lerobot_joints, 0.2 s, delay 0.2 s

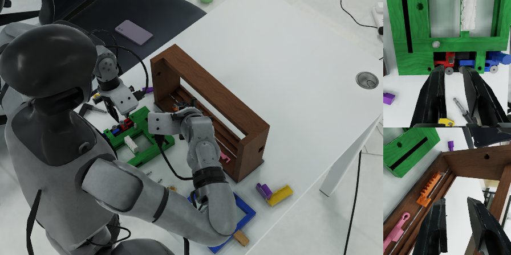R joints -40 -52 39 -26 -22 3 45, 279 -14 144, 38 68 -63, 45 46 77, 24. L joints -61 76 -68 -34 -20 44 -53, 201 122 64, -6 -29 -95, -99 16 1, 20. Camera -168 -475 1054, 40 38 -84, 69 -72 0
{"right_j1.pos": -40.1, "right_j2.pos": -51.9, "right_j3.pos": 38.6, "right_j4.pos": -26.5, "right_j5.pos": -22.5, "right_j6.pos": 2.8, "right_j7.pos": 45.1, "right_grip.pos": 30, "left_j1.pos": -61.3, "left_j2.pos": 75.9, "left_j3.pos": -68.4, "left_j4.pos": -33.7, "left_j5.pos": -19.9, "left_j6.pos": 44.1, "left_j7.pos": -52.7, "left_grip.pos": 25}

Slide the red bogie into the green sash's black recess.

{"right_j1.pos": -40.1, "right_j2.pos": -51.9, "right_j3.pos": 38.6, "right_j4.pos": -26.5, "right_j5.pos": -22.5, "right_j6.pos": 2.8, "right_j7.pos": 45.1, "right_grip.pos": 30, "left_j1.pos": -61.4, "left_j2.pos": 76.2, "left_j3.pos": -68.1, "left_j4.pos": -34.3, "left_j5.pos": -19.5, "left_j6.pos": 44.8, "left_j7.pos": -52.2, "left_grip.pos": 25}
